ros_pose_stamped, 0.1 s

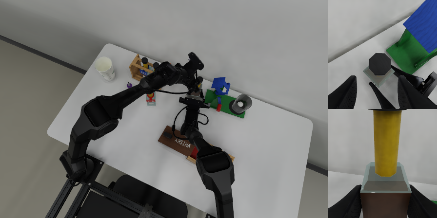R 528 -1 62, 97 20 -16, 20 -98 1, 44. L 517 22 179, 53 -35 -77, -54 -84 1, 40. Camera 109 -19 869, 31 14 -94, 42 -91 0
right_pose: {position: {x: 0.5277, y: -0.0015, z: 0.0616}, orientation: {x: -0.757, y: -0.081, z: -0.646, w: 0.061}}
right_gripper: {position: 0.0441}
left_pose: {position: {x: 0.5168, y: 0.0223, z: 0.1786}, orientation: {x: 0.903, y: -0.266, z: 0.322, w: 0.100}}
left_gripper: {position: 0.0401}

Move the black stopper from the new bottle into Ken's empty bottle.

right_pose: {position: {x: 0.5278, y: -0.0016, z: 0.0616}, orientation: {x: -0.757, y: -0.080, z: -0.646, w: 0.061}}
right_gripper: {position: 0.0000}
left_pose: {position: {x: 0.5186, y: 0.0191, z: 0.1784}, orientation: {x: 0.901, y: -0.266, z: 0.327, w: 0.102}}
left_gripper: {position: 0.0398}
